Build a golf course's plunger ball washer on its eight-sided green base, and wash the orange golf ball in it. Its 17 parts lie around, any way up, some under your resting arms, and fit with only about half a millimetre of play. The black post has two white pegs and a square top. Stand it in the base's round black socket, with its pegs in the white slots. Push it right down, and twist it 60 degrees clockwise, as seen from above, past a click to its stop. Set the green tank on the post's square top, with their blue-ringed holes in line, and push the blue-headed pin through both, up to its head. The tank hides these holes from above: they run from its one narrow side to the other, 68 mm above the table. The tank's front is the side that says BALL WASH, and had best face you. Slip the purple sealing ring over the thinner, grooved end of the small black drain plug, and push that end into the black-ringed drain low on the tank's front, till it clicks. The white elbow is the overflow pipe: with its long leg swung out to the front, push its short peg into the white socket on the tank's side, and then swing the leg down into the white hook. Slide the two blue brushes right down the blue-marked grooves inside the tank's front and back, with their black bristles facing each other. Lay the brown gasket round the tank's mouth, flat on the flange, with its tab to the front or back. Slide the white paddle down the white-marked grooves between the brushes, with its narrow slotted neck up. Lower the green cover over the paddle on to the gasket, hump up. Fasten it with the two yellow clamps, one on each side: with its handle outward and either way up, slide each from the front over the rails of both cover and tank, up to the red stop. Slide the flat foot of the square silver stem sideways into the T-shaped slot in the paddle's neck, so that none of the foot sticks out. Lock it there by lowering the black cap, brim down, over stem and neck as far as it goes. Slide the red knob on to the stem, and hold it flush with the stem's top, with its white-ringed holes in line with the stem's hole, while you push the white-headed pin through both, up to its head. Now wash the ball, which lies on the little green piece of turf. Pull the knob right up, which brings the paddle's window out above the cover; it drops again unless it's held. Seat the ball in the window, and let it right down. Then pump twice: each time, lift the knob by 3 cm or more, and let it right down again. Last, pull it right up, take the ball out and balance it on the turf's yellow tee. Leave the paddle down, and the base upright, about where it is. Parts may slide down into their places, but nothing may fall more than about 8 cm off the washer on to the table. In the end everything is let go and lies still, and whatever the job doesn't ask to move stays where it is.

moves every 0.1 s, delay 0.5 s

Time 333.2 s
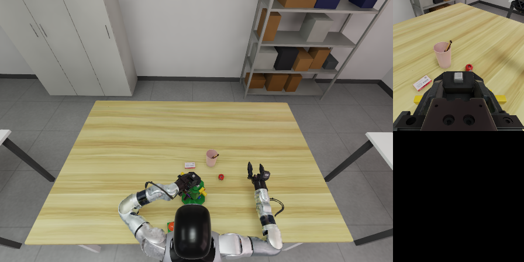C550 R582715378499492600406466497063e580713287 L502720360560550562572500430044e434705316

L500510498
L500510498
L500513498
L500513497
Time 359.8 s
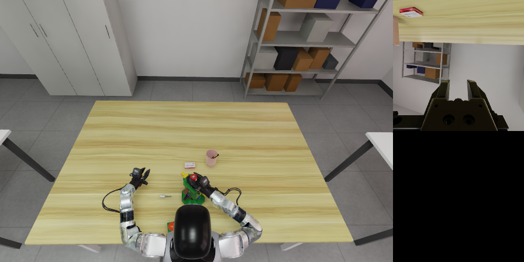C550 R498718362429501571429499429033e567726303 L439737379535530589407504535026e432730296

L498528478484523529500
L499532478482524527500
L500534478481524526500
L504535479480525525500
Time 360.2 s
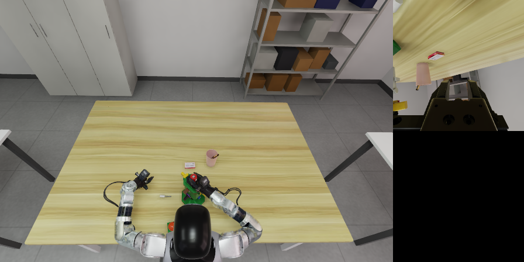C550 R498718362429501571429499429033e567726303 L443746373544557569424482563026e428722298

L510538478479526523500
L513532484482523519500
L513527488485519516500
L508517494491513511500
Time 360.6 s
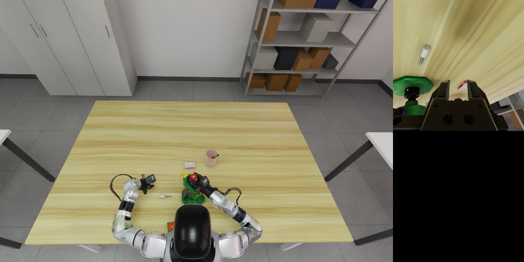C550 R498718362429501571429499429033e567726303 L444756366538582542455477586026e427717302

L504510498494508508500
L499503501498503504500
L499498503e501494505
L498497504e499494502
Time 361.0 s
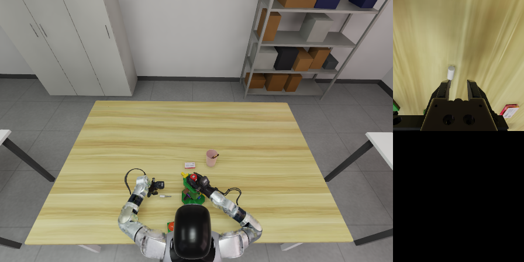C550 R498718362429501571429499429033e567726303 L450768359525596511488492599026e432717309

L500496504
L501497504
L500496505
L500496505
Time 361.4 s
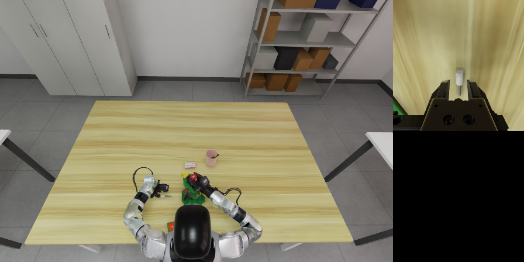C550 R498718362429501571429499429033e567726303 L452772357517598501499499600026e436718313

L500497504
L500498502
hold
hold
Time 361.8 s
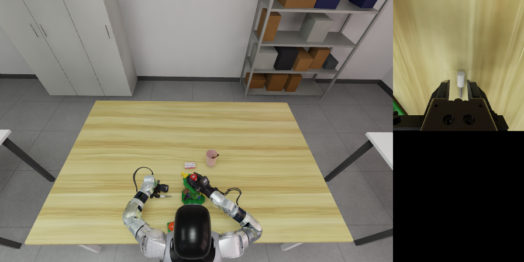C550 R498718362429501571429499429033e567726303 L452772356517599500499500600026e435717313

hold
hold
hold
hold
